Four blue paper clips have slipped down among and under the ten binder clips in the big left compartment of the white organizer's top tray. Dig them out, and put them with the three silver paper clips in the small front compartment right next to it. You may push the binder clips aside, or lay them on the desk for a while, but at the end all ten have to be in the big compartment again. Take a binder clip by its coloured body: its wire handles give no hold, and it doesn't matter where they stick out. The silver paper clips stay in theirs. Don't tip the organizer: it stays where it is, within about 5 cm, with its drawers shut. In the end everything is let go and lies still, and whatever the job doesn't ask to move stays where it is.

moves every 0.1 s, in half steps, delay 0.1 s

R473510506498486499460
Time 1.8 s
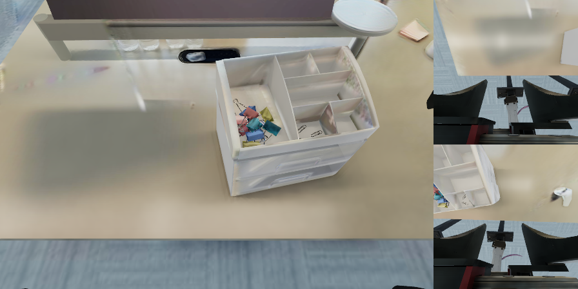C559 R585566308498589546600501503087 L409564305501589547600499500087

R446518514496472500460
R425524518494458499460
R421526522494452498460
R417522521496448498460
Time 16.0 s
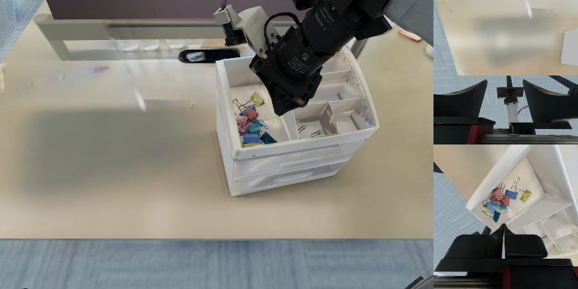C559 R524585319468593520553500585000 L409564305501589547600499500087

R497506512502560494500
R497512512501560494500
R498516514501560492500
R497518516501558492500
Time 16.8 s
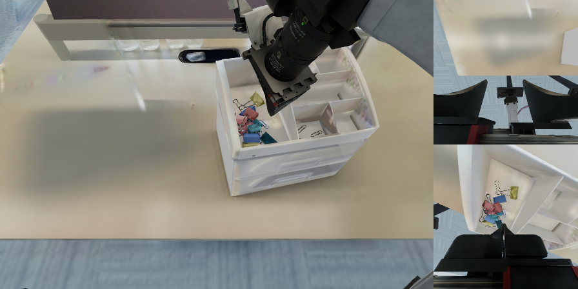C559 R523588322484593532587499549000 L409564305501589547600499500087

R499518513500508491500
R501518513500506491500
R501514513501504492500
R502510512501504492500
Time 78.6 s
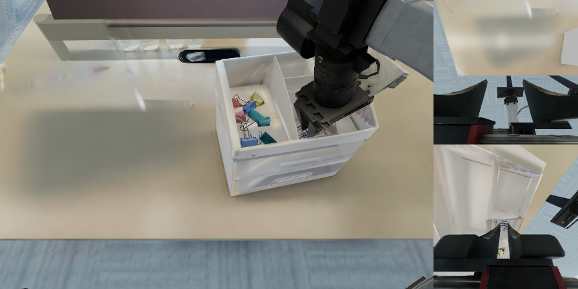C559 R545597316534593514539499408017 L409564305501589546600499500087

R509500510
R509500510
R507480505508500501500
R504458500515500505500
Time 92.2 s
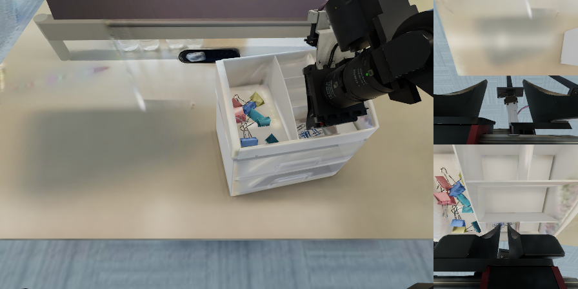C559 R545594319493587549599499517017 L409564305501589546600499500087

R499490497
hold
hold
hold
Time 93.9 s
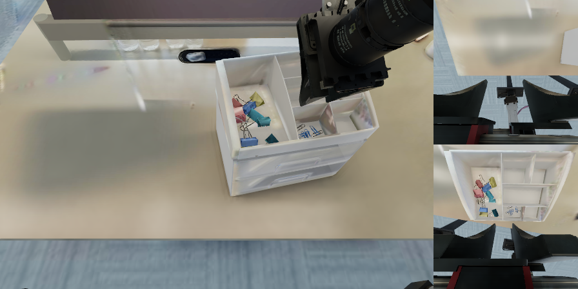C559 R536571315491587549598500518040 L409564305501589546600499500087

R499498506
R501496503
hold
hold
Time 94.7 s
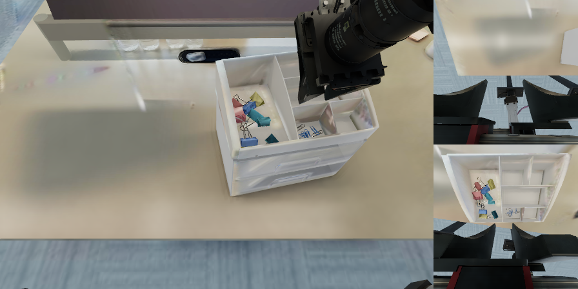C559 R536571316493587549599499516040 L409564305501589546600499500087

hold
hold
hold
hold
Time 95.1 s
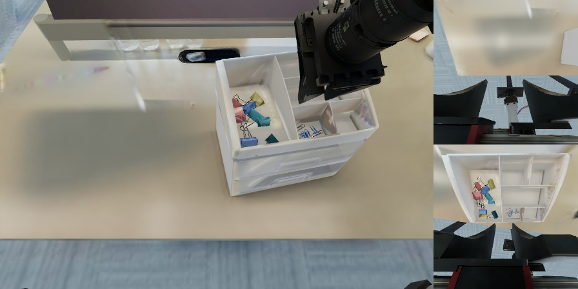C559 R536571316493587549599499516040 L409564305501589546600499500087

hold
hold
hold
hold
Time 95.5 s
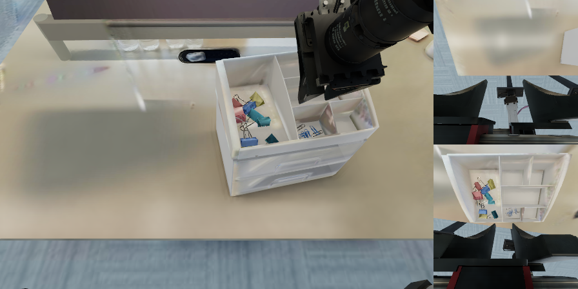C559 R536571316493587549599499516040 L409564305501589546600499500087

done
